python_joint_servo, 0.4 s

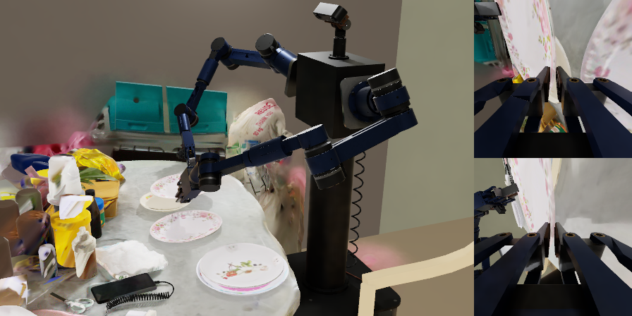R joints 139 -23 92 0 40 -33, 415 -238 66, 8 83 -55, -11 -54 -84, 6. L joints 17 69 -58 38 -29 -13, 525 -34 66, 12 -73 -67, 2 68 -74, 9. Camera 935 1678 851, -32 -88 -34, -94 34 0
right.servo_j([2.424, -0.406, 1.603, 0.003, 0.702, -0.580])
right.gripper.move(0.006)
left.servo_j([0.297, 1.211, -1.015, 0.656, -0.515, -0.219])
left.gripper.move(0.009)

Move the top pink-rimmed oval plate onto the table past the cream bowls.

right.servo_j([2.397, -0.351, 1.617, 0.010, 0.730, -0.601])
right.gripper.move(0.000)
left.servo_j([0.274, 1.284, -0.962, 0.698, -0.517, -0.270])
left.gripper.move(0.000)
